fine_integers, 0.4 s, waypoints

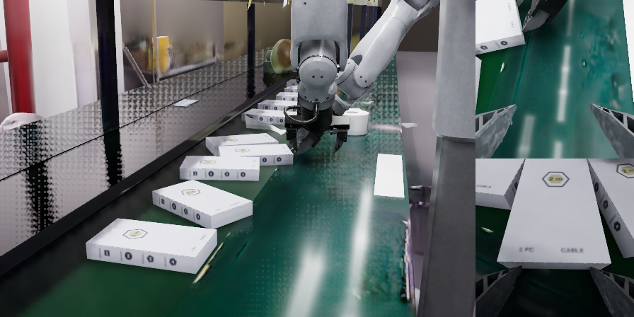R 387 -255 22, 60 23 -77, 36 -93 0, 72. L 299 -65 75, 6 -49 -87, -99 -13 0, 83. Camera 154 1113 397, 26 -92 -28, -96 -27 0
38659,-25506,2162,-27981,-5271,-10089,7194,29948,-6527,7507,20655,-18166,5468,8256

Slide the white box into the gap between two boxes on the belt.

38921,-25318,2366,-27931,-5258,-10157,7238,29969,-6524,7509,20656,-18177,5468,8260
